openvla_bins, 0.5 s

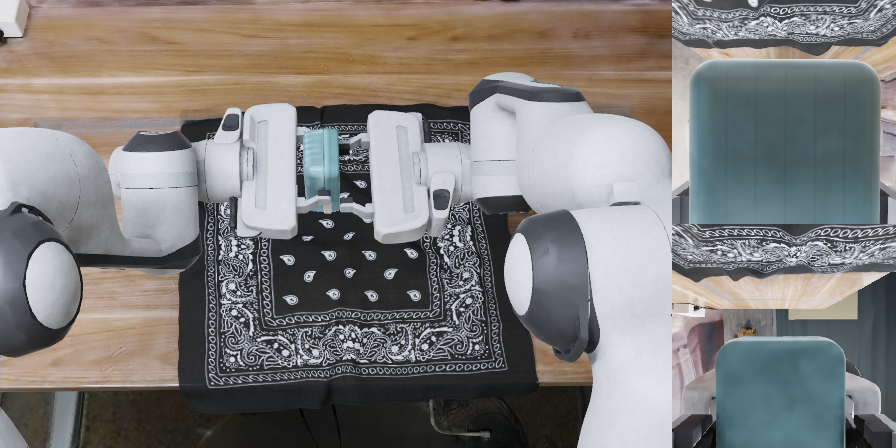R 15 -68 1083, -100 3 -3, 4 90 -44, 78. L -19 -77 1066, 100 -2 1, -2 -90 44, 76. Camera 1134, 0 -44 -90

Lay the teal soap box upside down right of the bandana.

128 128 128 128 128 128 255 128 128 128 128 128 128 214
